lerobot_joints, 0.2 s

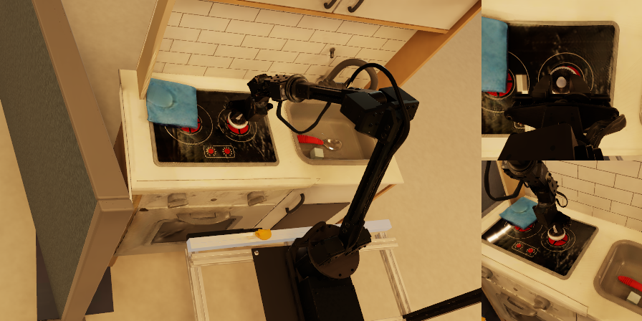R joints 14 22 24 -4 27 -163, 344 74 111, 25 0 -97, 1 -100 1, 26. Camera -213 495 916, 44 -40 -80, -17 -92 36
{"j1.pos": 14.0, "j2.pos": 21.8, "j3.pos": 24.5, "j4.pos": -4.3, "j5.pos": 27.2, "j6.pos": -162.9, "grip.pos": 47}

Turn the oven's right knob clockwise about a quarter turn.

{"j1.pos": 13.9, "j2.pos": 21.8, "j3.pos": 24.5, "j4.pos": -4.3, "j5.pos": 27.2, "j6.pos": -162.9, "grip.pos": 50}
